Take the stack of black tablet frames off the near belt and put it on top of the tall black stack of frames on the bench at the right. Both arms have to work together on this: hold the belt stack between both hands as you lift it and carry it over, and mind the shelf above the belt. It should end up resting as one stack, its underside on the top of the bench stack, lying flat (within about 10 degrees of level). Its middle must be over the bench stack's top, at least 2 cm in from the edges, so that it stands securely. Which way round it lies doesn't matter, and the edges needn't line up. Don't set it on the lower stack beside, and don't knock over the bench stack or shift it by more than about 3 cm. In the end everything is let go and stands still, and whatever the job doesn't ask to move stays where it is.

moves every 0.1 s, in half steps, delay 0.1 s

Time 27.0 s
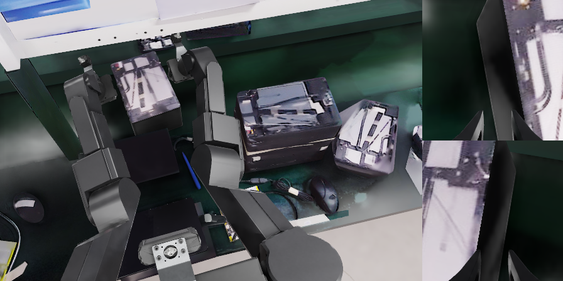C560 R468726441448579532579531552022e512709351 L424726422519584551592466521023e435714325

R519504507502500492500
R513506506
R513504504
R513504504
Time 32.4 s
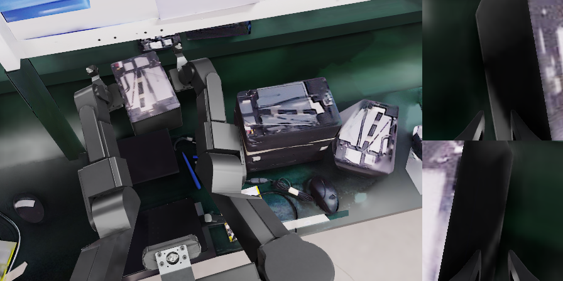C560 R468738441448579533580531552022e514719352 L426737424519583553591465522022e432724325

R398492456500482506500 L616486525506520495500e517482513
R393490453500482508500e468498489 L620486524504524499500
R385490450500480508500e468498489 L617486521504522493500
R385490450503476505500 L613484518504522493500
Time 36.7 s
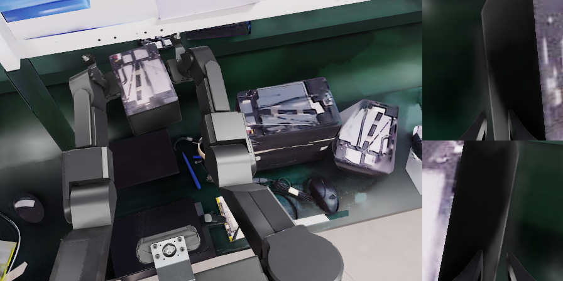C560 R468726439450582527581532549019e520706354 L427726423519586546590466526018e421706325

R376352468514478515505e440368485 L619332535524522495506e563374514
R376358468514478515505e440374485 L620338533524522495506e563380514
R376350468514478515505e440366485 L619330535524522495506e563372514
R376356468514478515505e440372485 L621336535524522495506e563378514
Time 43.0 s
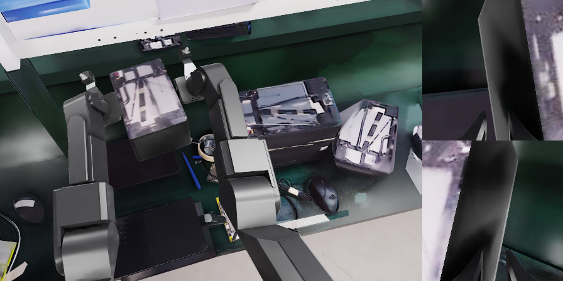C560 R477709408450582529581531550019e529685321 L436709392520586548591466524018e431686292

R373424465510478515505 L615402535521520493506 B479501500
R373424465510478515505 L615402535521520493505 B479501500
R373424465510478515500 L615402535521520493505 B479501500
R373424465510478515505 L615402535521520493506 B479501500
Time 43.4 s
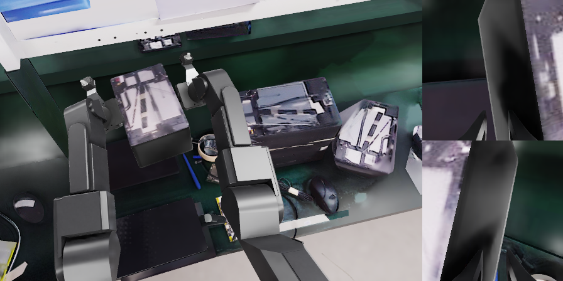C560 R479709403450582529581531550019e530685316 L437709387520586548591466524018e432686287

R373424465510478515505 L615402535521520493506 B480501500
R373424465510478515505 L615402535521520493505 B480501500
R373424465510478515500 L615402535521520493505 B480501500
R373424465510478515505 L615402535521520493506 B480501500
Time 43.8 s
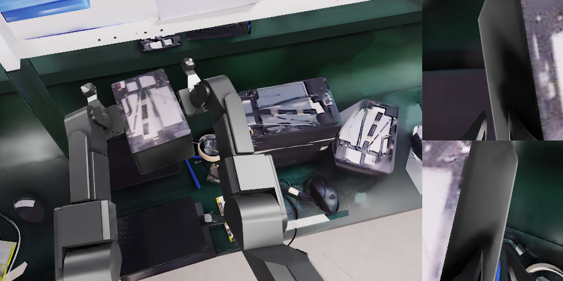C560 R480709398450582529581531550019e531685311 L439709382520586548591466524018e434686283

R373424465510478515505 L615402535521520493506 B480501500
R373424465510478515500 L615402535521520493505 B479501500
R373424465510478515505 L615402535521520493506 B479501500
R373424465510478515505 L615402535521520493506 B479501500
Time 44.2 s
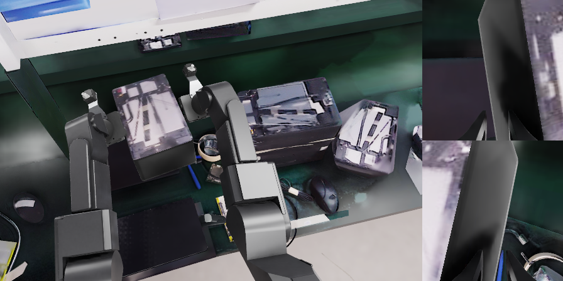C560 R481709393450582529581531550019e532685307 L440709377520586548591466524018e435686278

R373424465510478515505 L615402535521520493505 B480501500
R373424465510478515505 L615402535521520493506 B480501500
R373424465510478515505 L615402535521520493506 B480501500
R373424465510478515505 L615402535521520493506 B480501500
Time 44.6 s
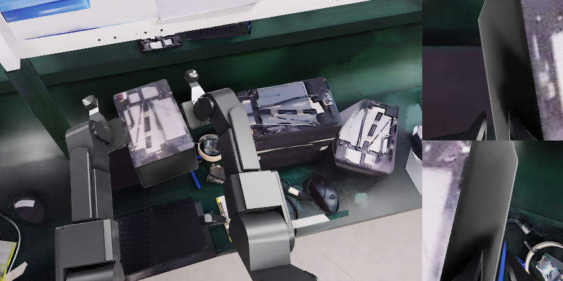C560 R483709388450582529581531550019e534685302 L441709373520586548591466524018e436686273

R373424465510478515505 L615402533521520493505 B479501500
R373424465510478515505 L615402535521520493505 B479501500
R373424465510478515505 L615402535521520493506 B479501500
R373424465510478515505 L615402535521520493506 B480501500
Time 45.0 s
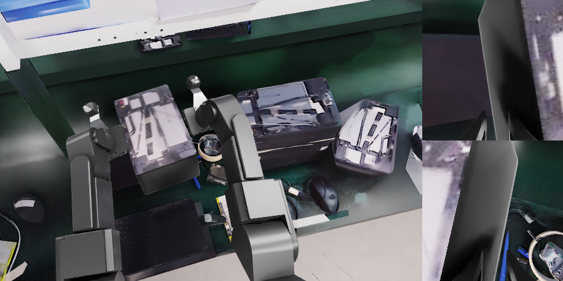C560 R484709383450582529581531550019e535685297 L442709368520586548591466524018e438686268

R373424465510478515505 L615402535521520493505 B480501500
R373424465510478515505 L615402535521520493505 B480501500
R373424465510478515500 L615402535521520493506 B480501500
R373424465510478515500 L615402535521520493506 B479501500
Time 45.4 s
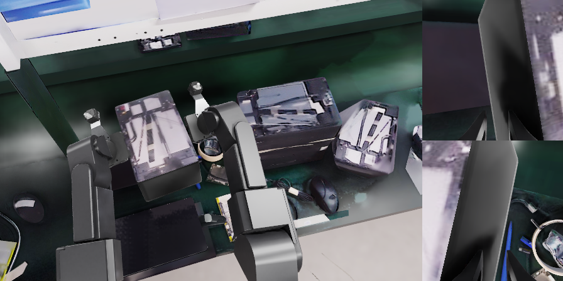C560 R485709379450582529581531550019e536685292 L444709363520586548591466524018e439686263

R373424465510478515505 L615402533521520493505 B479501500
R373424465510478515500 L615402535521520493506 B484501500
R373424465510478515505 L615402535521520493506 B489500500
R373424465510478515505 L615402535521520493506 B494500500
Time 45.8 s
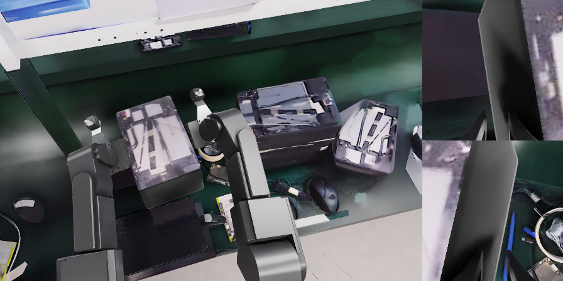C560 R486709374450582529581531550019e537685288 L445709358520586548591466524018e440686259

R373424465510478515505 L615402535521520493506
R373424465510478515500 L615402533521520493506
R373424465510478515505 L615402535521520493505
R373410465510478515505e441462495 L615388535521520493505e549458527
R373396465510478515505e441448495 L615374535521520493506e549444525
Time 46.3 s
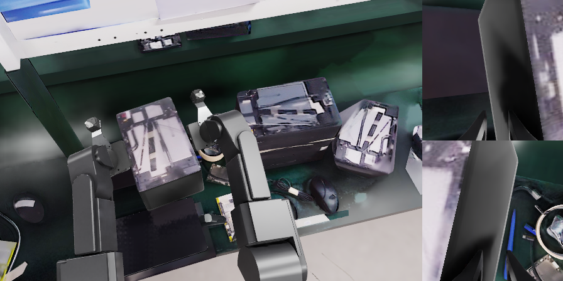C560 R487709373450582528580531550019e538685287 L445709357520586547591466524018e440686258

R373382470514480517505e441434495 L616358538524520495506e549430525
R374368468512480516500e441420495 L617346536523520494506e549418525
R375360466510478515505e441410495 L617336534521522493506e549406525
R375350466512478516505e441402495 L617328534523522494506e549398525
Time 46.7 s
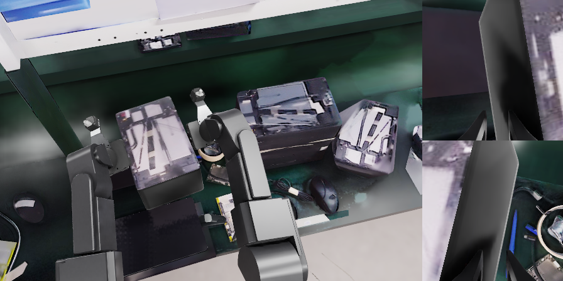C560 R486708373450582528580532550019e538684287 L445708357519586547591466525018e440684258

R374342468512478516505e441394495 L617320536523522494506e549392525
R375334470514480515505e441388495 L617312540525522493506e549384525
R376330474516480515500e442380493 L619308541527522493506e551378525
R374326474518478516505e440372493 L617306540526522495506e552372523
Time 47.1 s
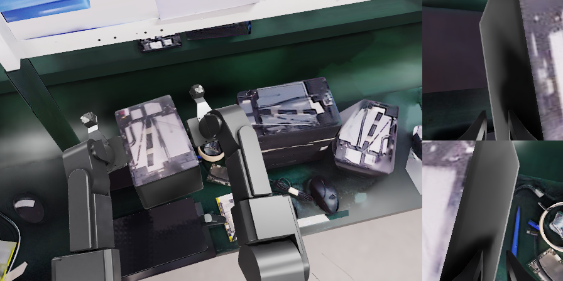C560 R486703372450583527581533549019e538680287 L445703357520587546591466525018e440680258

R375328472516478515505e440368491 L620306539526522495505e555368520
R375326470516478517505e440362491 L620306537527522493506e557364519
R375328470516478517505e441356489 L620306537527522493506e558362517
R377342471516478515505e441366487 L620320537527522493506e560370515
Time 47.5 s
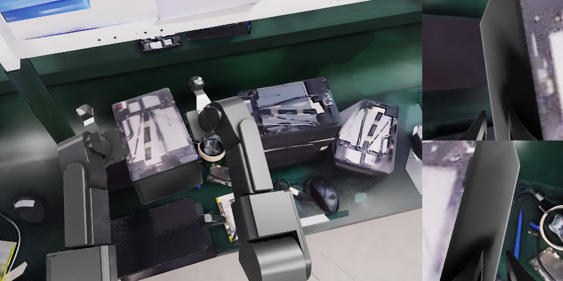C560 R486696373450582527580533549019e538676288 L444696357519587546590466526018e439676259

R377356471516478515505e440374485 L621334535524524495506e563378514
R378352469514478515505e440368485 L622330533524524495506e563374514
R378360467513478514505e440374485 L622338533524522495506e563380514
R378352469514478515505e440366485 L621330535524522495506e563372514
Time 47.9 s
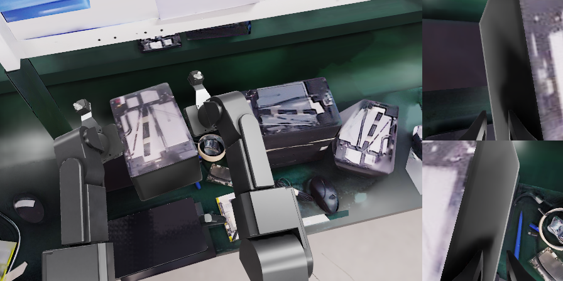C560 R486692373450582528580532550019e538672288 L444692358519586547591466525018e438672259

R378356469514480515500e440372485 L621334535524522495506e563378514
R378350467513478514500e440364485 L622328533525522493506e563370514
R378356467514478515505e440370485 L622334533525522493506e563376514
R376362468514478517505e440376485 L621340535524522495506e563382514
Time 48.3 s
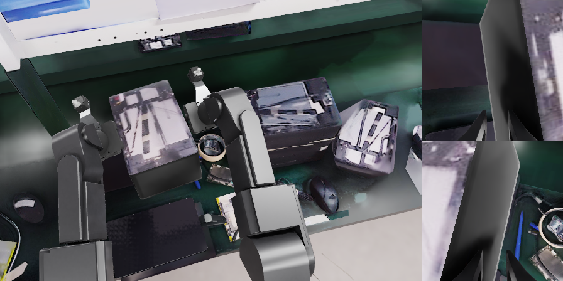C560 R486689373450582527580532550019e538669288 L444689358519586547590466526018e438669260

R376354468514478517505e440370483 L621332535524524495506e563374514
R378362467513478514505e440376483 L622338533524524495506e563380514
R378354467513480514500e440368483 L622330533524522495506e563372514
R376358468514480517505e440374483 L622336533524522495506e563378514
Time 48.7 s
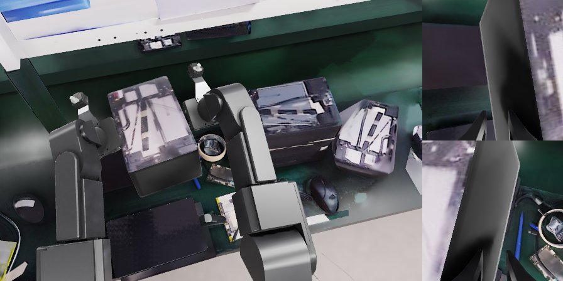C560 R486686373450582527580532550019e538666288 L445686358519586547591466525018e438666259

R376352468514478517505e440366483 L619328535524522495506e563370514
R377358466514478515505e440372483 L620334533525522493506e563376514
R377364466514478515505e440378483 L620340533525522493506e563382512
R376354468514478517505e440370483 L619332535525522493506e563374514
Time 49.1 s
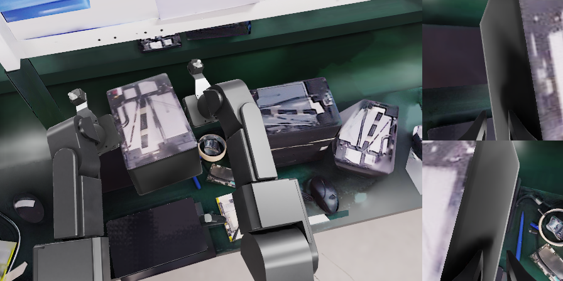C560 R486682373450582528581532550019e538663288 L444682358519586547591466525018e438662260

R377362466514478515505e440376483 L622338533523524492506e563380514
R377360466513478514500e440374483 L622336533523524494506e563378514
R378366467513478514505e440380483 L620344533523522494506e563384514
R377372466514478515505e440386483 L620350533523522494506e563390514
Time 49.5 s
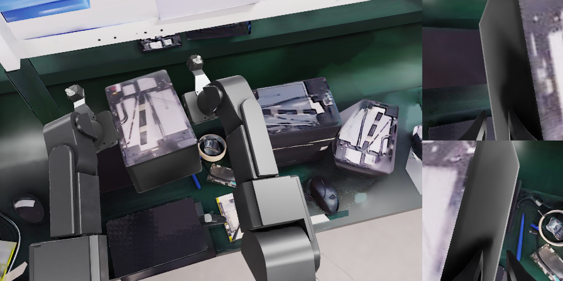C560 R486679373450582528580532550019e538660288 L444680358520586547591466525018e438660259

R377378466512478516505e440392483 L622356533523522494506e563396514
R377384464510478515505e440398483 L620362531523522494506e563402514
R378392462508480515505e442402485 L621368529521522493506e561406513
R376394460508480515505e442408485 L619372528519520493506e560410515
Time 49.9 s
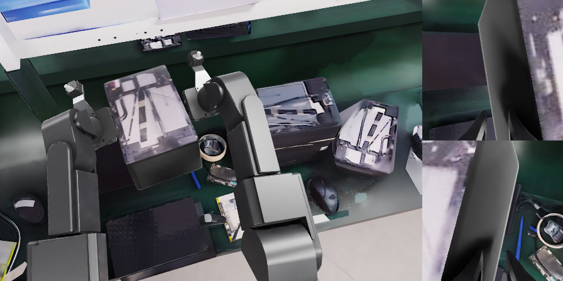C560 R486677374450581529580531551019e538657288 L445677358519585548591466524018e439657259

R376396460508478515505e442414485 L618372530521520493506e558414515
R376396462508478515500e441416487 L618372530521520493506e558418517
R376396462508478515500e441420489 L621374529519522493506e555420518
R376396462508480515500e441426489 L620372531519522493506e555422520
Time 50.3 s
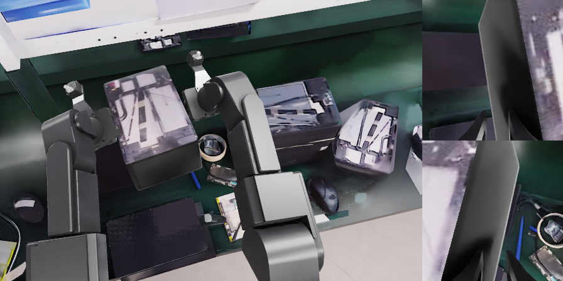C560 R486677374450581529580531551019e538655287 L445677358519585549591466524018e440656259

R378396462508480515505e441430489 L618372530519520493506e554426522
R376398462508480515500e440434491 L618374530519520493506e554430522
R376398462508480515500e440438491 L618376530519520493506e552434523
R376398462508478515505e440442493 L618376532519520493506e549438525
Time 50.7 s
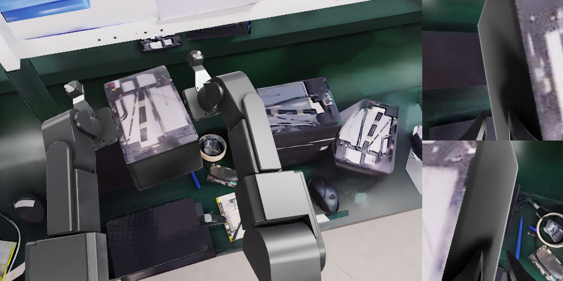C560 R486676374450582529580531551019e538653287 L445676358519585548591466524018e440654258

R375400464508478515500e440446493 L618378532521520493506e549442525
R373406463508480515500e440452493 L617382534521520493506e549448525
R373410463508480515500 L615388533521520493506e549454525
R373414465512478516505 L615392533521522492506
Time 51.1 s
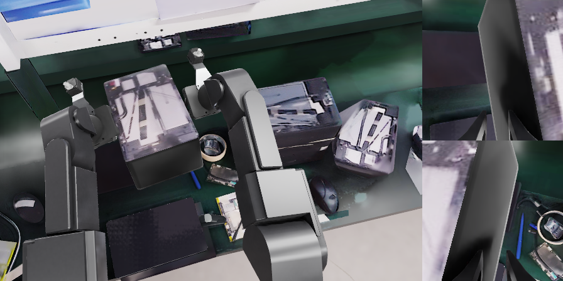C560 R487675373450582528581532550019e538651287 L445674358519586548591466524018e440651258

R372414467514478517500 L617394536523522492506
R374416468512478516500 L615394535523522492506
R374416468512478516505 L615394535523522492506 B501499494
R372416467514478517505 L615394535523520492506 B503498489
R372414467514478517500 L615394535523520492506 B505497484
R374416468512478516500 L617394536523522492506 B507497481
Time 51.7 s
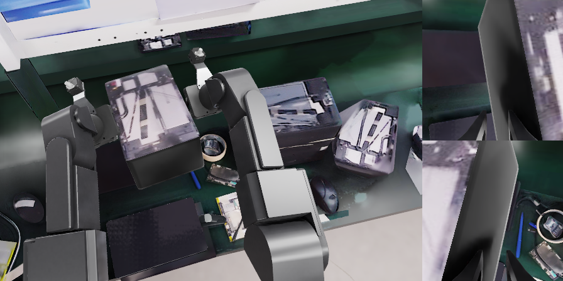C560 R489674374451582529581532549019e539651287 L447674358520586547591466523018e441651260

R374416469512478516500 L617394535523522492506 B508496480
R373416470512478516500 L617394533523520492506 B509495479
R373416472513478516500 L618394532523522491506 B509495480
R373416473513478515500 L618394531523522491506 B509495480
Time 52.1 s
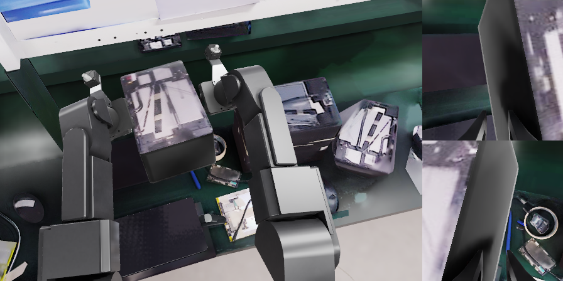C560 R497674377452582530583532546019e544651288 L455674363521586546592466520018e445651264

R373416474513478515500 L618394530523520491506 B509495480
R372416475513478515505 L619394529523520491506 B509495480
R372416477513478515500 L619394528522522491506 B509495480
R372416478513478515500 L619394526522522490506 B508495480
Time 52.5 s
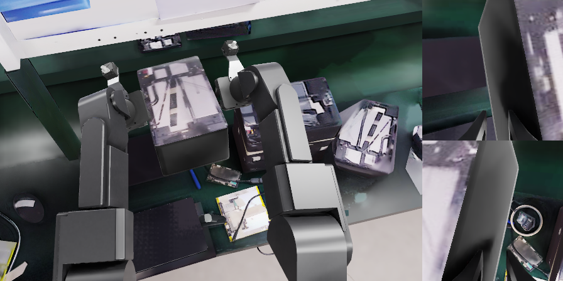C560 R505674379453582532585532543019e548651289 L462674367523586545593466517018e449651269

R372416479513478515505 L619394525522522490506 B508496480
R371416480514478515500 L620394524522522490506 B508496480
R371416482514478515505 L620394523522522490506 B509496480
R371416483514478514505 L620394522522522489506 B509495480
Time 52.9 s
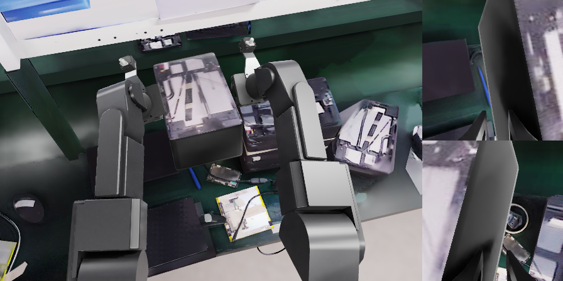C560 R513674382454582534586532540019e554651290 L470674371525586544593466513018e453651273

R371416484514478514500 L620394520522522489506 B509495480
R371416486514478514505 L620394519522520489506 B509495480
R371416487514478514500 L621394518522520489506 B509495480
R370416488514478514505 L621394517522522489506 B509495480
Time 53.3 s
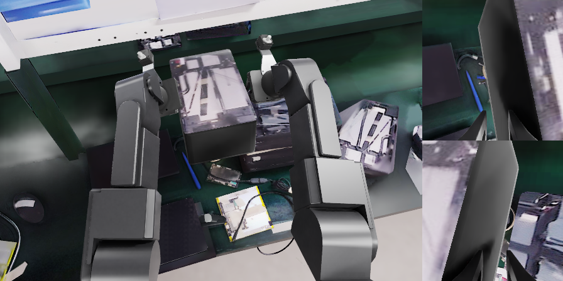C560 R522674384455582536588532536019e559651291 L479674375527586543594466509018e458651278

R370416489515478514500 L621394516521522488506 B509495480
R370416491515478514500 L621394515521522488506 B508495480
R370416492515478513505 L621394513521522488506 B508496480
R370416493515478513500 L621394512521520488506 B508496480
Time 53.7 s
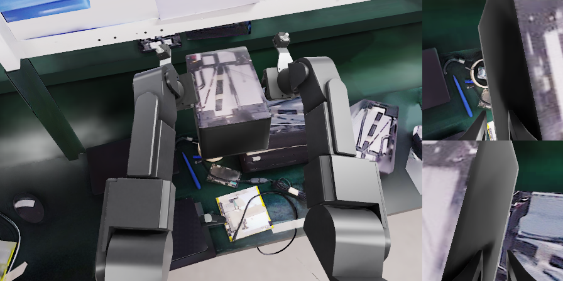C560 R532674386457582538589532532019e565651291 L489674379528586542594466505018e463651283

R370416494515478513505 L622394511521520487506 B509496480
R370416496515478513505 L622394510521522487506 B509495480
R370416497515478513500 L622394509521522487506 B509495481
R370416498515478513505 L622394507521522487506 B509495481
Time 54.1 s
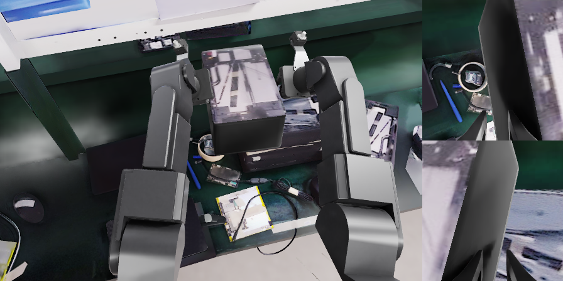C560 R540674387458582539590532529019e569651291 L496674382530586541594466502018e467651287

R370416500516478513500 L622394506520522487506 B509496480
R370416501516478512505 L622394505520520486506 B509496480
R370416502516478512505 L622394504520520486506 B509496480
R370416503516478512500 L622394503520522486506 B509495480
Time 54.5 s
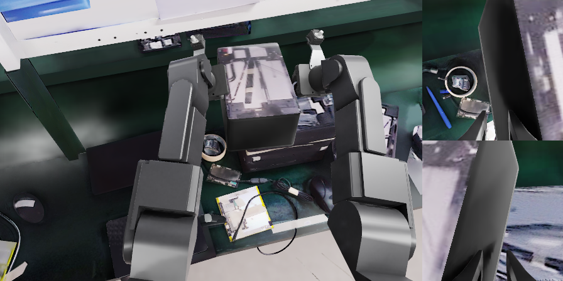C560 R549674388460582541591532526019e574651291 L505674385531586540594466498018e472651291

R370416505516478512500 L622394501520522486506 B509495480
R370416506516478512505 L622394500520522486506 B509495480
R370416507516478512500 L622394499520522486506 B509496480
R370416508516478511500 L622394498520522485506 B509496480
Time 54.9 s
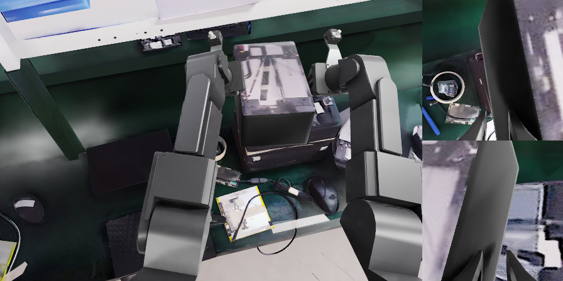C560 R558674389461582542592532522019e579651291 L514674388533586539594466494018e478651295

R370416510517478511500 L622394497519520485506 B509496480
R370416511517478511505 L622394495519520485506 B509495480
R371416512517478511505 L622394494519522485506 B509495480
R371416514517478511500 L622394493519522485506 B507496486
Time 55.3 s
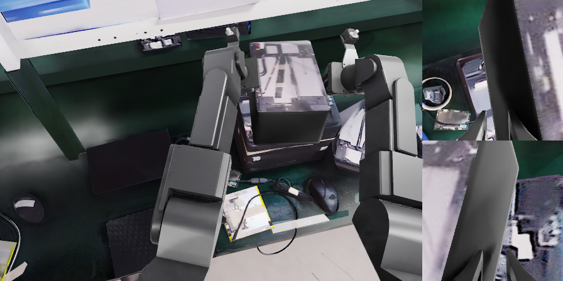C560 R567674390463582544593532518019e584651291 L523674390535586537594466491018e483651298

R371416515517478511500 L622394492519522484506 B505498492
R371416516517478510505 L622394491519522484506
R371416517517478510500 L622394490519520484506
R371416517517478510505 L622394490518520484506
